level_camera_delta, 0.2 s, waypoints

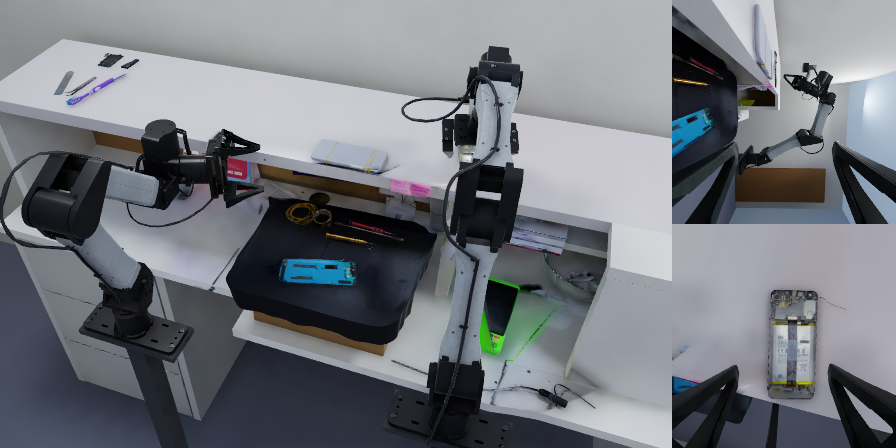R 277 750 1050, 2 91 42, 100 0 -5, 97. L -160 758 1005, 100 1 3, 1 -100 2, 98. Camera 1144, 0 67 74, 100 0 0

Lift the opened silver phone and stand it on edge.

R510490501504505500501 L500500500500500500501
